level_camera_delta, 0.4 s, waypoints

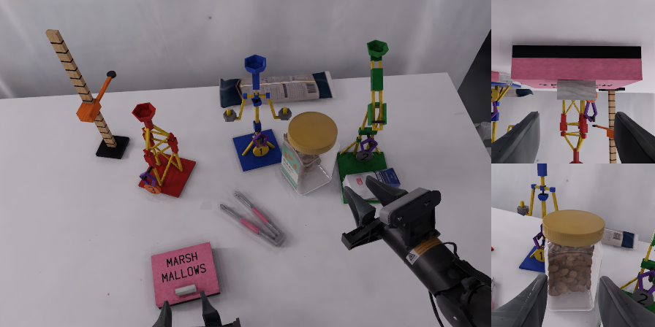R 165 542 326, -44 18 88, 90 0 45, 37. L -123 638 168, -21 47 86, -97 1 -24, 50. Camera 707, -3 82 58, 100 4 0

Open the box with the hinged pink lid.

R500500500500500500499 L494519536500500501501
